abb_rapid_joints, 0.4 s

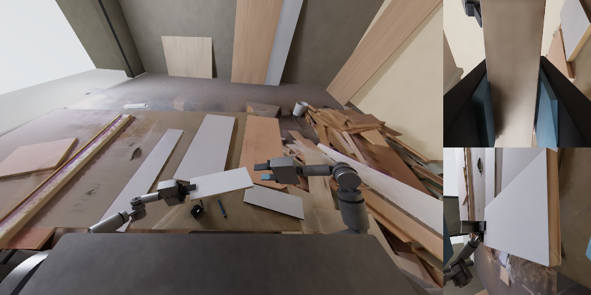R joints 122 -84 73 109 56 -88 -128, 407 -189 258, 30 80 -53, -3 -54 -84, 82. L joints -91 -75 126 -66 47 -60 33, 371 135 162, 18 -98 9, -12 -11 -99, 17. Torso joints 54. Base. Camera 74 0 754, 71 -1 -71, 0 -100 1
T_ROB_R: MoveAbsJ [121.8,-84.0,73.5,108.8,55.7,-87.5,-127.5], vmax, fine, tool0;
T_ROB_R: g_MoveTo 82.0;
T_ROB_L: MoveAbsJ [-91.5,-74.8,126.5,-65.8,46.8,-60.1,32.7], vmax, fine, tool0;
T_ROB_L: g_MoveTo 17.0;
Set_torso [54.1];
Set_base [0.0,0.0,0.0];

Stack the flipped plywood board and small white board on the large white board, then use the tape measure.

T_ROB_R: MoveAbsJ [117.4,-85.1,77.4,104.7,59.4,-81.8,-134.0], vmax, fine, tool0;
T_ROB_R: g_MoveTo 77.3;
T_ROB_L: MoveAbsJ [-91.5,-74.8,126.5,-65.8,46.8,-60.3,32.7], vmax, fine, tool0;
T_ROB_L: g_MoveTo 0.0;
